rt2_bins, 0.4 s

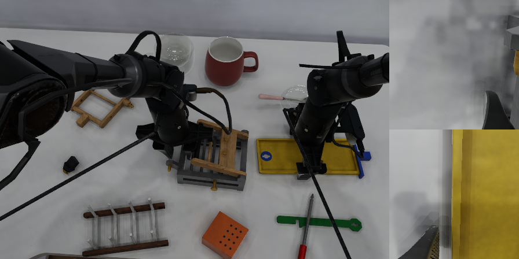R 390 -218 16, -1 0 -100, -100 -4 1, 100. L 367 30 40, -2 -13 -99, -7 -99 13, 30. Camera 8 -16 694, 54 3 -84, 5 -100 0

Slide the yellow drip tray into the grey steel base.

0 128 128 128 128 128 128 145 129 126 127 128 127 127 255
